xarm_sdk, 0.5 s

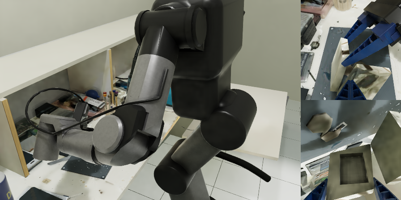R 347 134 80, 56 66 -51, -47 75 46, 56. L 310 207 119, 28 -78 -56, -94 -34 1, 0. Camera -274 761 702, 44 -76 -48, -86 -50 2
right.set_servo_cartesian([347.0, 133.6, 80.0, 137.9, 46.8, 178.7])
right.set_gripper_position(472)
left.set_servo_cartesian([310.3, 206.6, 119.5, 179.3, -55.9, -69.2])
left.set_gripper_position(0)

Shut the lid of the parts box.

right.set_servo_cartesian([346.7, 133.1, 81.3, 123.4, 29.9, 157.9])
right.set_gripper_position(130)
left.set_servo_cartesian([310.3, 206.5, 119.5, 179.4, -55.9, -69.4])
